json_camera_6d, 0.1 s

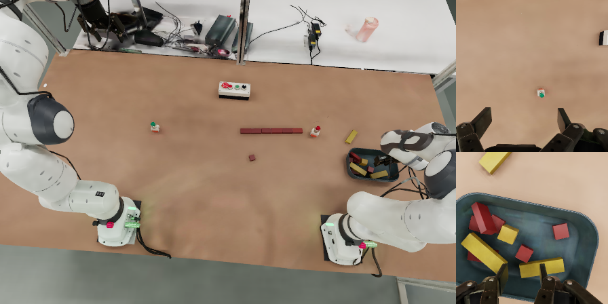R 749 58 1165, -1 39 92, 99 -9 5, 47. L -456 -434 929, 6 40 92, 99 7 -10, 88. Camera 1178, 2 -39 -92
{"right": {"position": [0.749, 0.058, 1.165], "rotation": [-0.101, -0.918, 0.383, 0.995, -0.088, 0.052], "gripper": 0.047}, "left": {"position": [-0.456, -0.434, 0.929], "rotation": [0.107, -0.915, 0.388, 0.992, 0.074, -0.098], "gripper": 0.088}}

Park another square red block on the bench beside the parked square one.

{"right": {"position": [0.750, 0.058, 1.172], "rotation": [-0.101, -0.917, 0.387, 0.995, -0.087, 0.055], "gripper": 0.047}, "left": {"position": [-0.456, -0.434, 0.929], "rotation": [0.107, -0.916, 0.388, 0.992, 0.074, -0.098], "gripper": 0.088}}
